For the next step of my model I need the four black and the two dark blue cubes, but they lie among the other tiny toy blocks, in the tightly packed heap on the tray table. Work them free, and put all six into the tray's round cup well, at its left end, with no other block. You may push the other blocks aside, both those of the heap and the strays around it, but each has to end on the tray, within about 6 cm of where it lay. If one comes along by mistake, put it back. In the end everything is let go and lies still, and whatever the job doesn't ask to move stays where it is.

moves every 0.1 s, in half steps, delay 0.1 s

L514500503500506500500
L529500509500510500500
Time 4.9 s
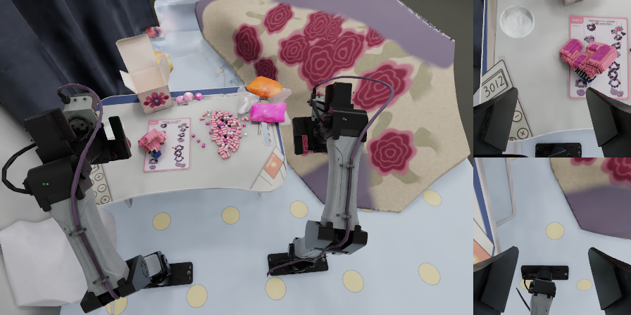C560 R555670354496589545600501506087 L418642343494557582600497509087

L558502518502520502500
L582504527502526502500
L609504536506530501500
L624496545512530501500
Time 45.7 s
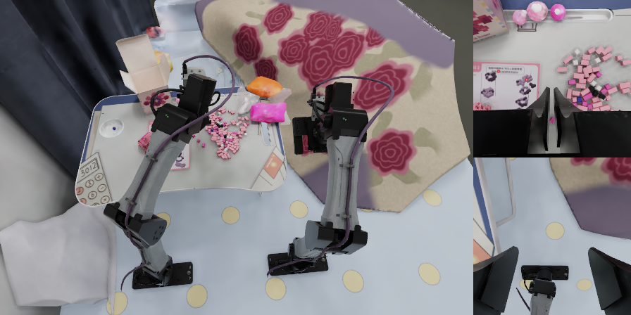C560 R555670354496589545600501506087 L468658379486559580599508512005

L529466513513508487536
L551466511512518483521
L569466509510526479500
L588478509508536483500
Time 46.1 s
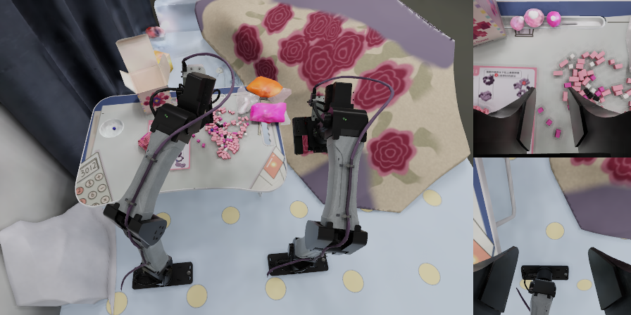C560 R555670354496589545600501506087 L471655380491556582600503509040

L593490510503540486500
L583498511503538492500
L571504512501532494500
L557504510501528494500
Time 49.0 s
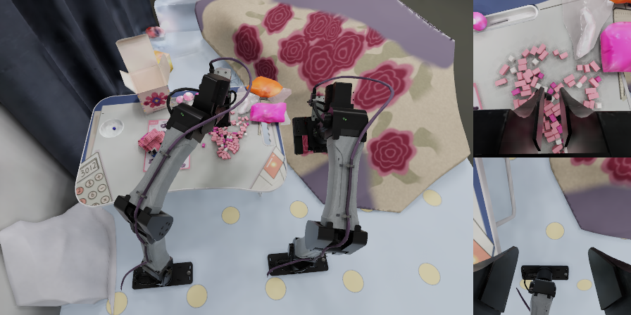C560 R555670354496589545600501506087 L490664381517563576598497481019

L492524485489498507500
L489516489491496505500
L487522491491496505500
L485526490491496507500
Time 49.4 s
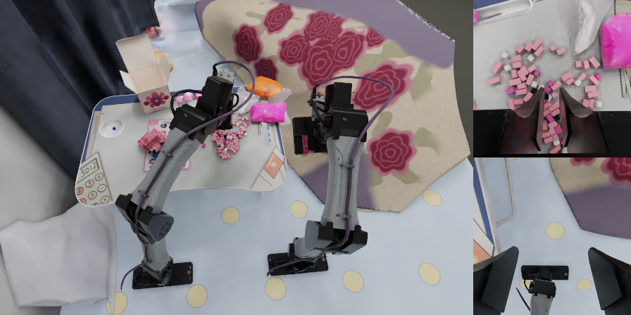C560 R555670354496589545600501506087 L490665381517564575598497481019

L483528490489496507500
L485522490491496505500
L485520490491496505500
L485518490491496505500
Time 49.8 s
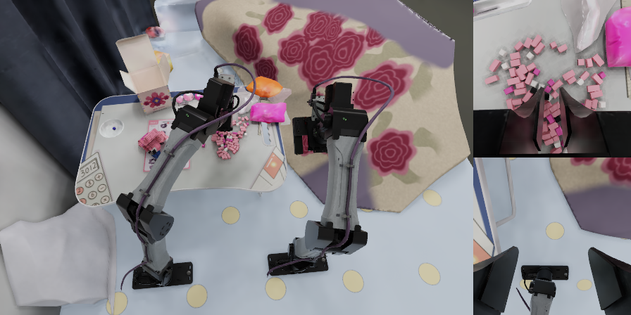C560 R555670354496589545600501506087 L490668380516566574598498481019

L485514492493496505500
L485512492494496503500
L485512492494496503500
L485510492494496503500
L485510492496496504500
L487510491496496504500
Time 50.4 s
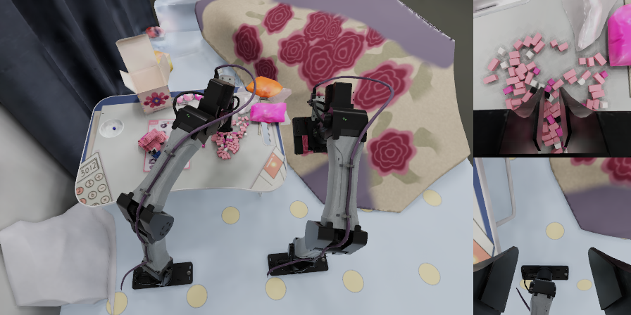C560 R555670354496589545600501506087 L490669380515567573598499481019

L489508491496498504500
L491500493
L491500493
L493500491
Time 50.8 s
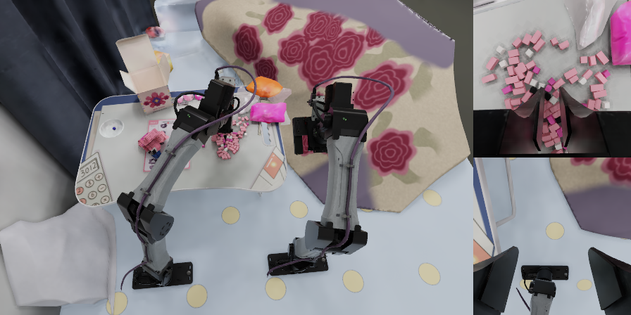C560 R555670354496589545600501506087 L490670380514568572598499481019

L493500491
L493500493
L493500493
L493498493
L495498493
L494498495
L496498496
L498498496
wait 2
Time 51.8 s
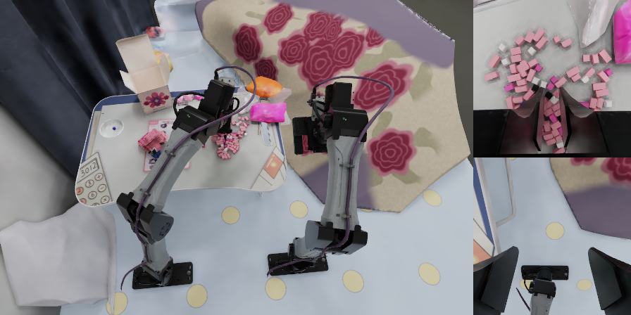C560 R555670354496589545600501506087 L489670380514568572598500481019

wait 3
L500506500498500500500
L500512498496500502500
L500516498
L500520496
L498520498
L500520498
L504516502
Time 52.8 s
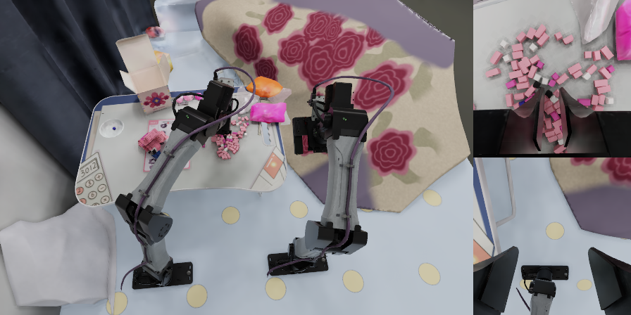C560 R555670354496589545600501506087 L488670379513568572598500481019

L504512502
L504512504
L504512504
L504512504
L504512504
L504512504498500502522
L506512505498500500522
L508512505498500500513
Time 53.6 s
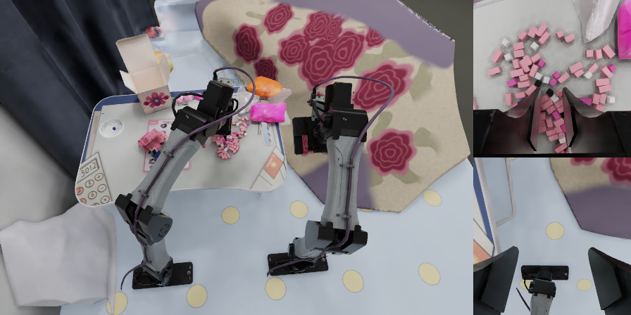C560 R555670354496589545600501506087 L488670378512569572598501482033

L508512505
L508512505
L506512505
L507498507500502496500
L507486509504500496500
L509478509507502495500
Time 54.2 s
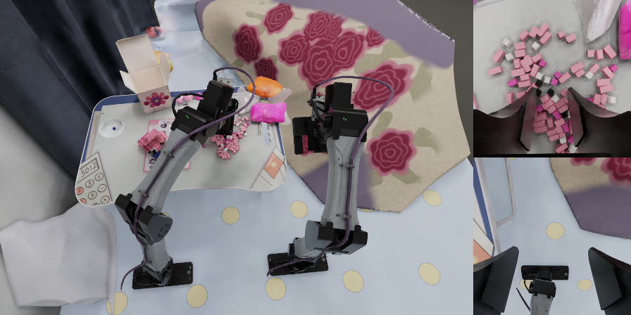C560 R555670354496589545600501506087 L488670378512569572598501482040

L509470509509502493500
L507472509509500493500
L509472507509502493500
L509472507509502493500
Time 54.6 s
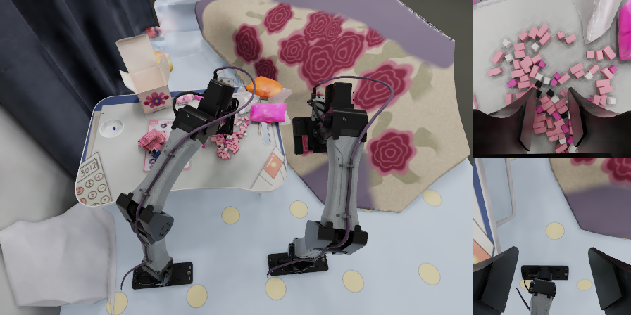C560 R555670354496589545600501506087 L488670379512569571598501482040

L507472507509502493500
L507472507509502493500
L509472507509502493500
L507472507509500493500
L505474509509500495500
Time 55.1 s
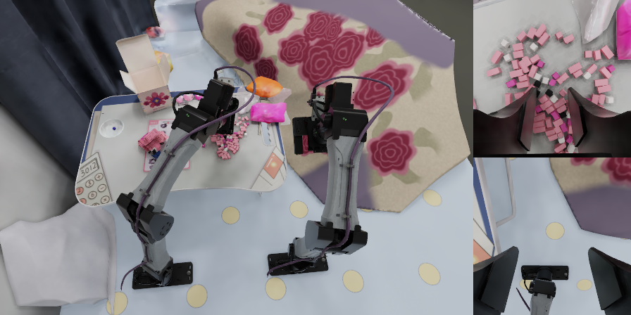C560 R555670354496589545600501506087 L488669379513569571598501481040

L503478506509500495500
L501486506506500497500
L502490504506500497500
L502490504506498499500
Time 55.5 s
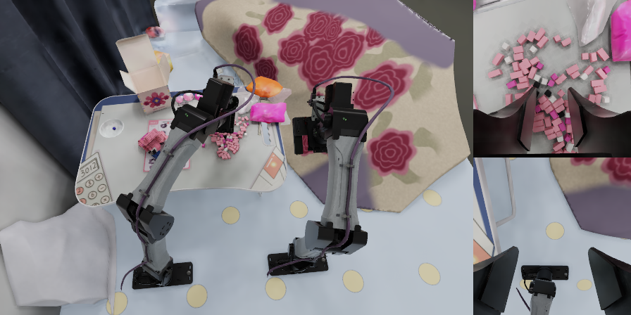C560 R555670354496589545600501506087 L489668379514568572598500481040

L502490504
L500492502
L498494502
L498496502
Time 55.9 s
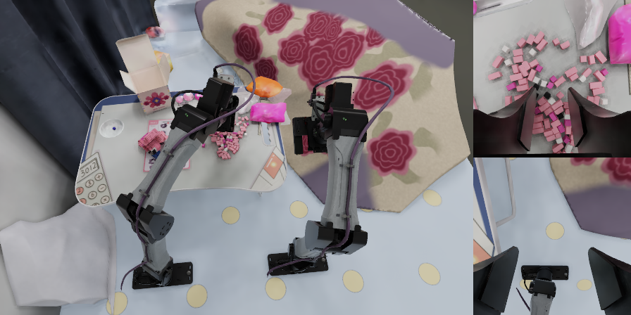C560 R555670354496589545600501506087 L489667380515567573598499481040

L496498500
L496498498
L494498497
L494496497
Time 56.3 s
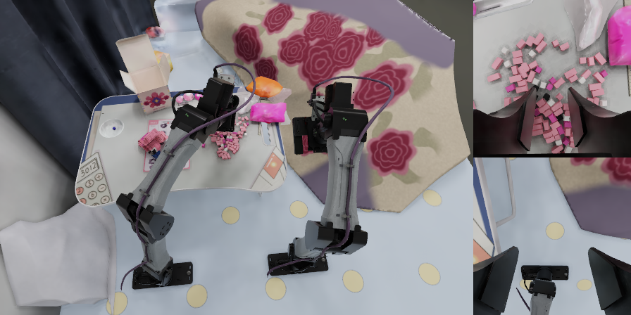C560 R555670354496589545600501506087 L489667380515566573598499481040

L494496497
L496496498
L498494498
L498494498
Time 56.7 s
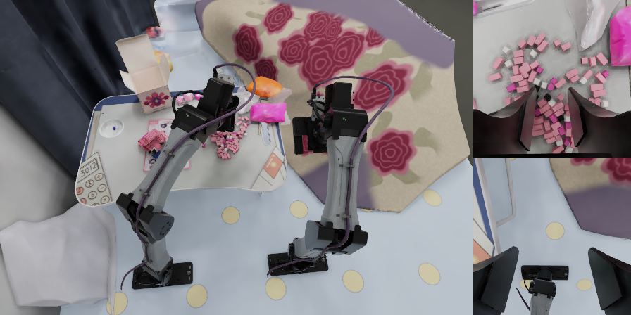C560 R555670354496589545600501506087 L489668380514566573598499482040

L498494498
L492494497498502498476
L488496497496502498476
L490506495494502499485
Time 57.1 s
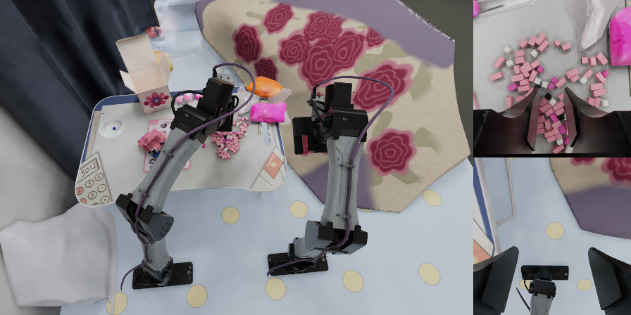C560 R555670354496589545600501506087 L489667380514566574598499482024

L492514495492502501500
L497520492492504501500
L501526490490504503500
L501530490490504503500
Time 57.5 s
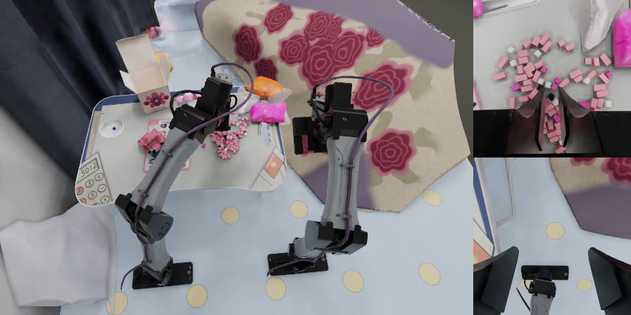C560 R555670354496589545600501506087 L488667380513566574599500483016

L503528492490504503500
L503532490488504503500
L503524492490504501500
L503524492490504501500
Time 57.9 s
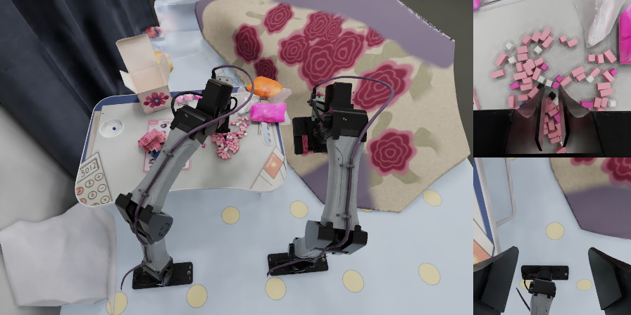C560 R555670354496589545600501506087 L487669380512568572599500483016

L503522492492504501500
L503520492492504501500
L505516492492504501500
L505510494494504499500
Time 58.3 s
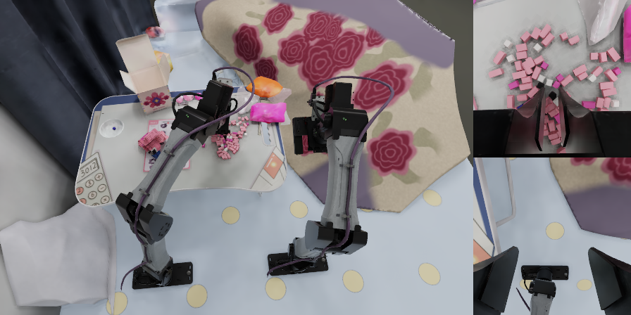C560 R555670354496589545600501506087 L487671379512569571599501483016

L505510494494504499500
L503508494
L500508496
L498508498
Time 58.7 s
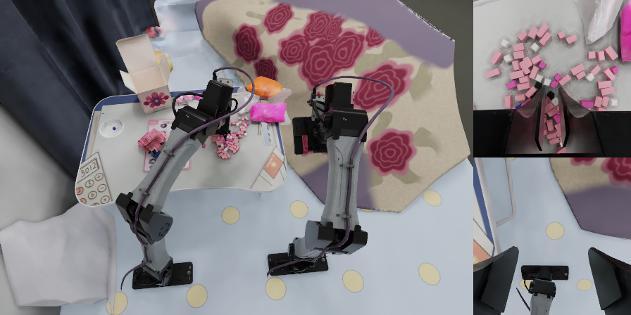C560 R555670354496589545600501506087 L488671379513569571598500482016

L498506498
L498506500
L498504502
L498504502
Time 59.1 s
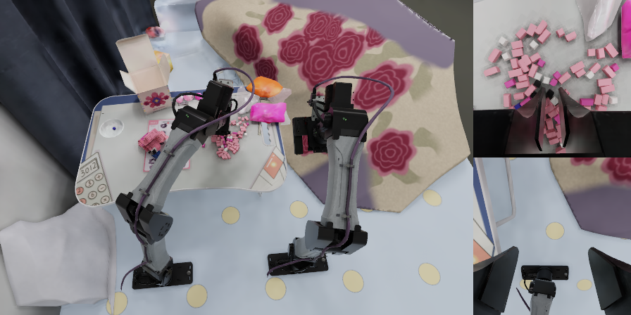C560 R555670354496589545600501506087 L488672378513570570598500481016

hold
hold
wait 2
L500502502500500502491
L500502502500500502491
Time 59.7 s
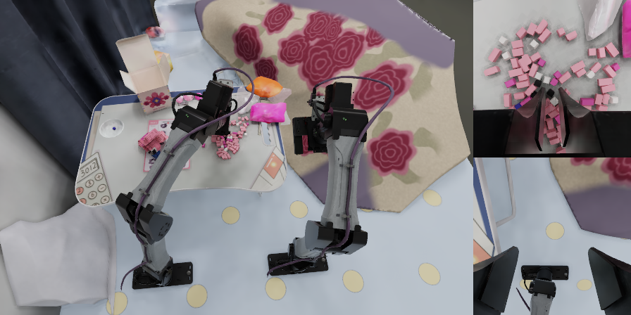C560 R555670354496589545600501506087 L488672378513571570598500481014

hold
L502502504
L502502504
L504502504
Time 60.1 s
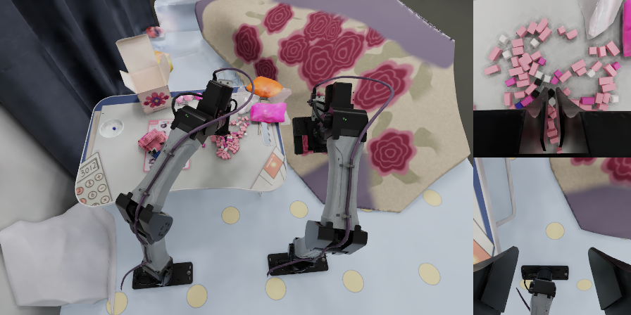C560 R555670354496589545600501506087 L488672378513571569598500481009

L503488506504500498500
L505474507508500497500
L505460507511500493500
L503452506515500494500
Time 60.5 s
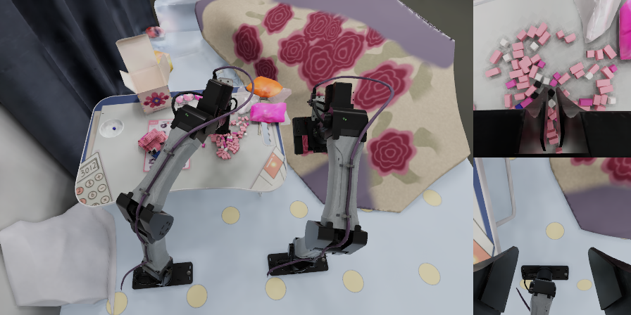C560 R555670354496589545600501506087 L488670379514569571598499481009

L503446506515500492500
L503444506515500492500
L491438505517498492500
L475444505517494496500
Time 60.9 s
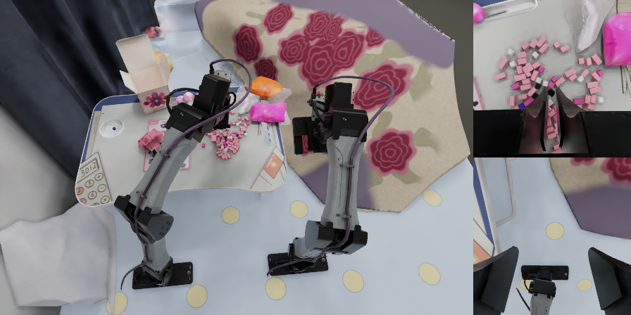C560 R555670354496589545600501506087 L489660380517562576598496481009

L447452502514490499500
L423440502518486502500
L414434497520486502500
L413428489522486502500
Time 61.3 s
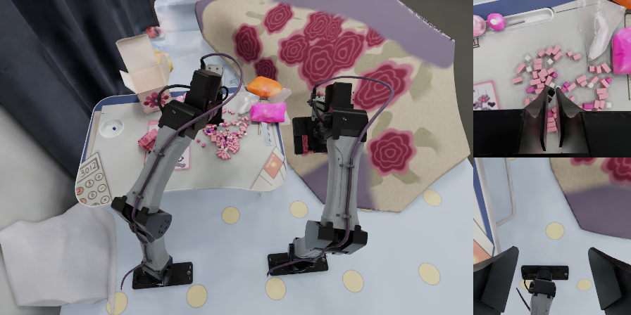C560 R555670354496589545600501506087 L480658383512561578599497487009

L429434482520488502500
L443448484516490502500
L465468488512494501500
L479478492508496501500
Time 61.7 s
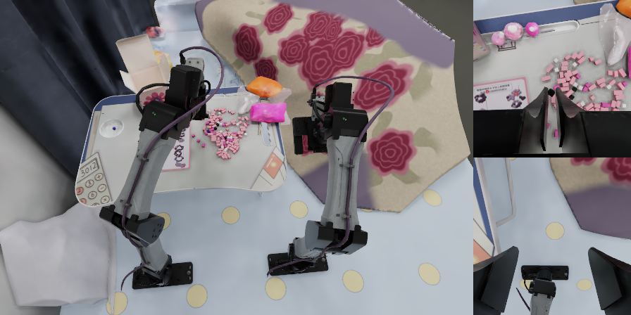C560 R555670354496589545600501506087 L472652382508557582600498492009

L489480491508498501500
L491476489510498501500
L491476489510498501500
L491476489510498501500
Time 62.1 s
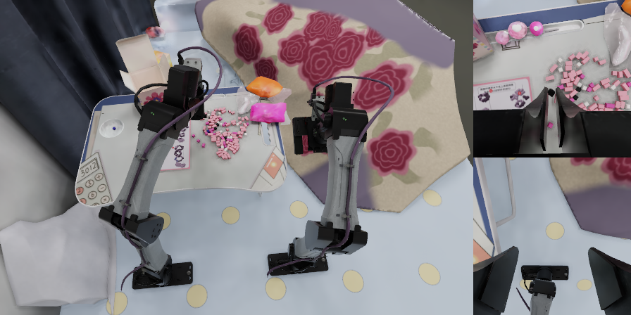C560 R555670354496589545600501506087 L471653382507557582600498492009

L495474493510500499500
L498474498508500499500
L502484502506500499500
L504494504
